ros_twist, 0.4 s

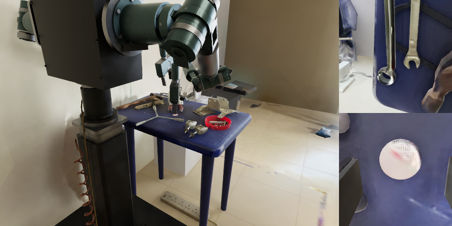R 476 -17 34, 1 0 -100, -86 -50 -1, 49. L 679 182 126, 27 4 -96, -96 -10 -28, 79. Camera -451 -650 488, 75 54 -39, 58 -81 0

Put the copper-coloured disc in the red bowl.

right_twist: {linear: {x: 0.002, y: -0.002, z: -0.047}, angular: {x: -0.01, y: 0.00, z: 0.00}}
right_gripper: {position: 0.049}
left_twist: {linear: {x: 0.000, y: 0.000, z: 0.000}, angular: {x: 0.00, y: 0.00, z: 0.00}}
left_gripper: {position: 0.080}
